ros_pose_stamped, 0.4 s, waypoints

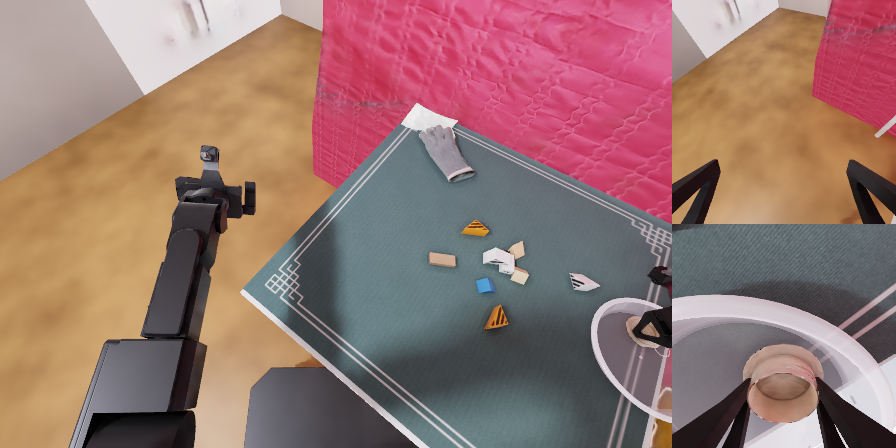R 330 -630 25, 1 0 -100, 16 -99 0, 49. L 613 260 149, 84 8 -54, 1 -99 -14, 99. Base. Camera 218 26 667, 50 -1 -87, -1 -100 1
right_pose: {position: {x: 0.3302, y: -0.6298, z: 0.0246}, orientation: {x: 0.997, y: 0.081, z: 0.007, w: 0.001}}
right_gripper: {position: 0.0488}
left_pose: {position: {x: 0.6125, y: 0.2605, z: 0.1487}, orientation: {x: -0.878, y: 0.031, z: -0.474, w: 0.062}}
left_gripper: {position: 0.0990}
base: {forward: 0.0000, left: 0.0000, turn_left: 0.000}

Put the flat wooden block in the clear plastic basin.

right_pose: {position: {x: 0.3296, y: -0.6321, z: 0.0240}, orientation: {x: 0.997, y: 0.080, z: 0.004, w: 0.001}}
right_gripper: {position: 0.0611}
left_pose: {position: {x: 0.6125, y: 0.2604, z: 0.1489}, orientation: {x: -0.877, y: 0.031, z: -0.475, w: 0.063}}
